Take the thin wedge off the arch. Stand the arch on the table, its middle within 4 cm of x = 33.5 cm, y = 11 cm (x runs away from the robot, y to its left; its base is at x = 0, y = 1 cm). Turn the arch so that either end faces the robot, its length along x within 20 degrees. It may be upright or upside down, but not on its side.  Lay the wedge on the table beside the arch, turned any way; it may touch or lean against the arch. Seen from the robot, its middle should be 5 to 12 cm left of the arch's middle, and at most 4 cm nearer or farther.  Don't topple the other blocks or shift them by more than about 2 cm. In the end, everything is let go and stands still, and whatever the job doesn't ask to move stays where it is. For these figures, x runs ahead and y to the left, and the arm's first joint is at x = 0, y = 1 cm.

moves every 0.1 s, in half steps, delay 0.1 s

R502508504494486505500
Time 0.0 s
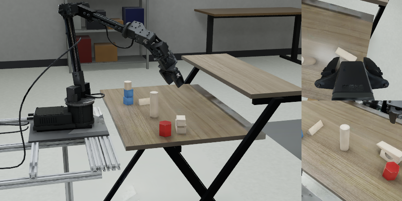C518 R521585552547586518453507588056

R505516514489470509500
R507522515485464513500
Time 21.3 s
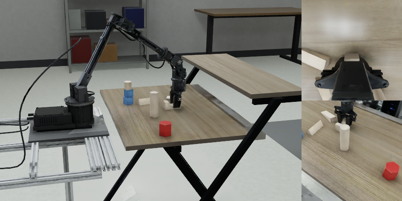C518 R524624613498600502473498596030

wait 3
R500500500500500500517
R500500500500500500517
R498500500500500500515
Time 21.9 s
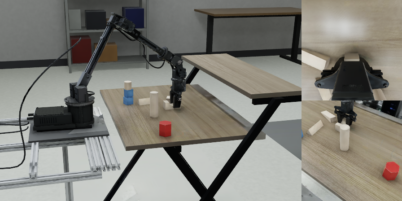C518 R524624613498600501472498596038

hold
hold
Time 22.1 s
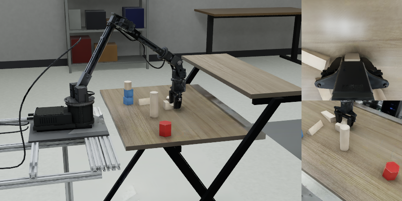C518 R524624613498600501472498596046

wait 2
R500478500
R500458500
R502426500
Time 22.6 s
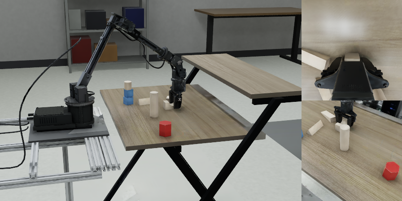C518 R524623613497600501472498596046

R504402502
R504414502502500496511
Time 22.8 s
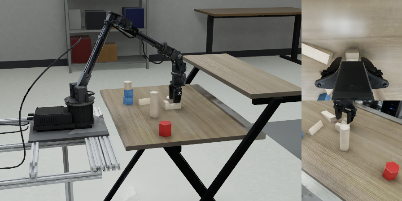C518 R524616613496600501472498596046

R504436500502502498510
R502466498500502500506
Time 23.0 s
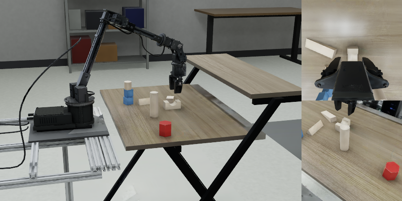C518 R524608614498600501472498596053

R502486498
R500494498
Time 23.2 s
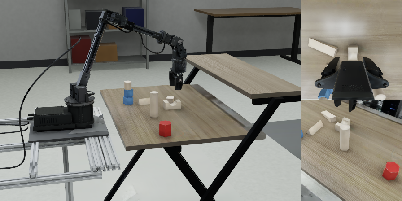C518 R524606614498600502472498596056

R500494498
R500494496
R500494496
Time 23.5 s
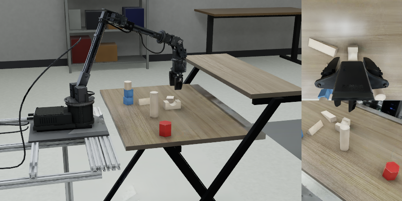C518 R524606614498600502473498596056

R502496498
hold
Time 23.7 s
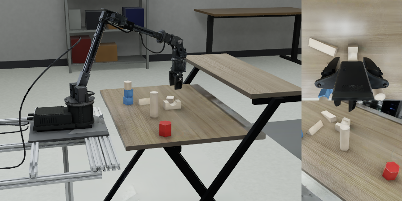C518 R524605614498600502473498596056

hold
hold
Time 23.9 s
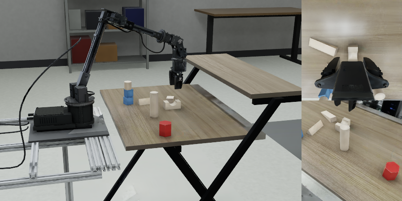C518 R524605614498600502473498596056

hold
hold
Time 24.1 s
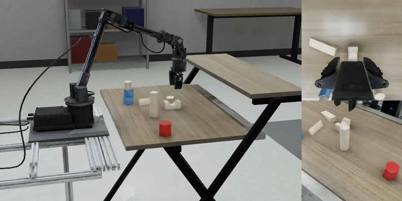C518 R524605614498600502473498596056

hold
hold
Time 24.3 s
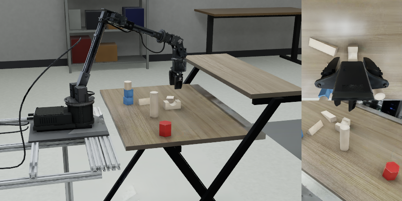C518 R524605614498600502473498596056

hold
hold
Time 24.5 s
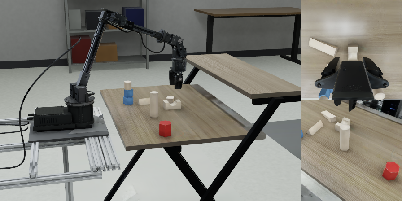C518 R524605614498600502473498596056

hold
hold
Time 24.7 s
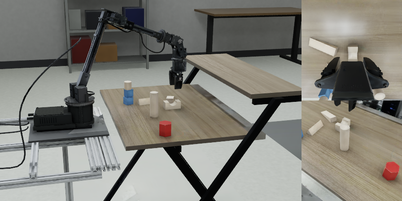C518 R524605614498600502473498596056

hold
hold
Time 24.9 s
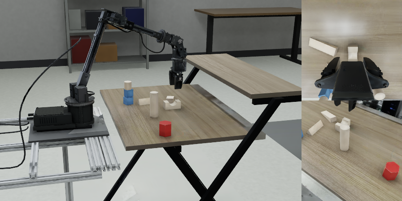C518 R524605614498600502473498596056

hold
